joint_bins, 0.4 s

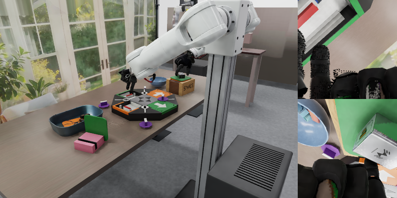R joints -33 -13 2 -72 -71 -41 -43, 406 -387 123, -18 17 -97, -69 -73 0, 56, tips -27 -119 199, -9 -180 199, 0 -131 118, 8 -123 102, 20 -127 101. L joints 33 -80 -6 -63 57 25 -30, 573 -36 78, -1 -1 -100, 99 -11 -1, 19, tips -25 146 188, -11 161 180, -19 132 96, -3 134 89, 8 132 78. Camera -325 938 550, 56 -73 -38, -79 -61 0

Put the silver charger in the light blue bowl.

127 126 127 130 127 130 126 159 128 128 128 128 128 128 128 128 128 128 128 128 128 128 128 128 128 128 128 128 128 128 56 128 128 128 128 128 128 128 128 128 128 128 128 128 128 128
